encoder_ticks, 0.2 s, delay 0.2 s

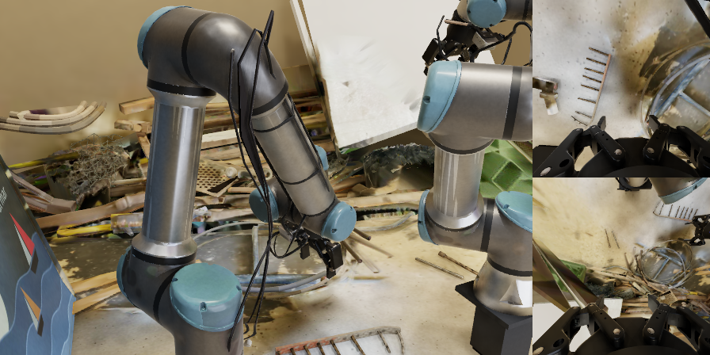R joints 44 -127 111 -95 -71 -42, 370 -412 569, 47 0 -88, 1 100 0, 87. L joints 18 -79 137 -160 -87 7, 279 -26 163, 12 -18 -98, 97 21 8, 88. Camera -808 624 938, 83 -39 -40, -43 -90 0
2551,607,3311,971,1242,1576,87,2251,1154,3606,223,1064,2128,88

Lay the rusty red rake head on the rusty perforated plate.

2551,607,3311,971,1242,1576,87,2116,1271,3670,78,1051,2186,88
